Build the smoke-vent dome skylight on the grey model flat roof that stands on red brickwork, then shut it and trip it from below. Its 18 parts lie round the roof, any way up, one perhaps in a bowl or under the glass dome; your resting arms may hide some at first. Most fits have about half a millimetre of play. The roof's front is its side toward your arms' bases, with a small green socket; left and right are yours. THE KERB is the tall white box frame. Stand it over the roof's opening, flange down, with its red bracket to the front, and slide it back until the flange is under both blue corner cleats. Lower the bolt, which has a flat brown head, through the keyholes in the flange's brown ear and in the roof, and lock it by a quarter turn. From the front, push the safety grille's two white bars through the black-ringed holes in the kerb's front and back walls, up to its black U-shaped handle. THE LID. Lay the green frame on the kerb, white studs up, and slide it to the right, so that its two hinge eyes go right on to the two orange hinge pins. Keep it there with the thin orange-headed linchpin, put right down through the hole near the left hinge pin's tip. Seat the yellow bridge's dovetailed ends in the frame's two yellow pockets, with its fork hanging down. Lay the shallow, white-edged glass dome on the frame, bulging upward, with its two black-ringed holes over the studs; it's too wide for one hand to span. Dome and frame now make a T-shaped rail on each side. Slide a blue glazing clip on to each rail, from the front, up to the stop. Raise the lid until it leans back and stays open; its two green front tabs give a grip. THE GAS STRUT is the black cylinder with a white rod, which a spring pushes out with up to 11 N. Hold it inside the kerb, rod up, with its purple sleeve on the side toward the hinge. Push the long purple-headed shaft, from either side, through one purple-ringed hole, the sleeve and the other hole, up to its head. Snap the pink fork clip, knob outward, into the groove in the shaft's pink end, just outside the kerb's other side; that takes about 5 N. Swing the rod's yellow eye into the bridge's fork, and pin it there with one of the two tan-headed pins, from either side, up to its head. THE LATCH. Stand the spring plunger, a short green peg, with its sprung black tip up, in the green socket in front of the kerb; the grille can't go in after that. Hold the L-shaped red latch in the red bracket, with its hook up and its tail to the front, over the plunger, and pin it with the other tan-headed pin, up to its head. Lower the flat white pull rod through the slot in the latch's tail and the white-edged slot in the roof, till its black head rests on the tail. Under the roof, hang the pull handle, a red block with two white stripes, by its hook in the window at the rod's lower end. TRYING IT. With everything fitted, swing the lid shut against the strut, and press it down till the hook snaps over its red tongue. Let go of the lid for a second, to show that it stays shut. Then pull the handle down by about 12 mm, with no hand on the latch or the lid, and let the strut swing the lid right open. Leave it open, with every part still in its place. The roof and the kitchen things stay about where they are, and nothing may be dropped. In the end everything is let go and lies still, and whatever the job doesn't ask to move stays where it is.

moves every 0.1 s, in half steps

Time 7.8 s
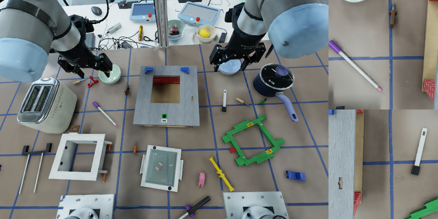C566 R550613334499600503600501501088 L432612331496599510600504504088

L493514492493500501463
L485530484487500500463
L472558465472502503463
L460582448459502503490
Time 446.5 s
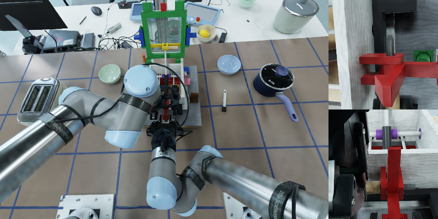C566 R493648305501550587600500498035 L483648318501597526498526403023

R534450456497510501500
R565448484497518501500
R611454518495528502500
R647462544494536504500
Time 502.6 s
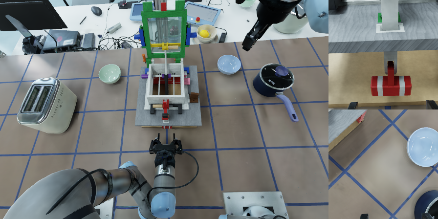C566 R565595347508597521567479571053 L493677295502550587600500498066

R342430665536576523500 L499496493
R331436655536574528500 L499498497
R322440645534572531500
R321448629531568532500
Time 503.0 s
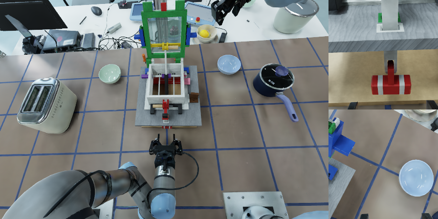C566 R547587366507594533588478543053 L493677294502550587600500498066

R323454614530562534500
R337462594526556534500
R348468579522550532500
R368476562520542529500
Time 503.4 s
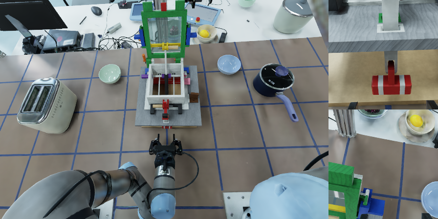C566 R526582380504590543598487517053 L492677294502549587600500498066

R384480550517536525500
R405486538512528521500
R425490529510522516500
R450494518506514511500
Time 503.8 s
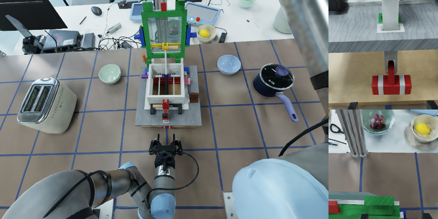C566 R512579386502588548600498501053 L492677294502549587600500498066

R468496512504508506500
R481498507
R489498504
R494500504
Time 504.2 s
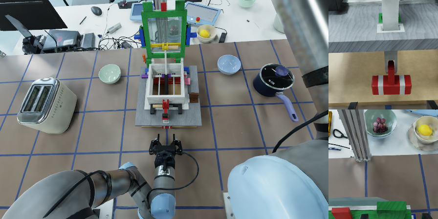C566 R510579387501587549600500498053 L492677294502549587600500498066

R496500503
hold
hold
hold
